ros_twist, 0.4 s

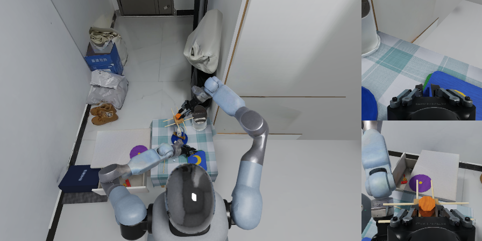R 590 16 324, -19 68 -71, 97 26 -1, 32. L 479 -99 27, 25 -70 -66, -90 -42 10, 18. Camera -81 20 1327, 54 -1 -84, -5 -100 -2

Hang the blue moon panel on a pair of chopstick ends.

right_twist: {linear: {x: 0.001, y: 0.000, z: -0.010}, angular: {x: 0.00, y: 0.00, z: 0.00}}
right_gripper: {position: 0.000}
left_twist: {linear: {x: -0.001, y: -0.002, z: -0.001}, angular: {x: 0.00, y: 0.00, z: 0.00}}
left_gripper: {position: 0.018}
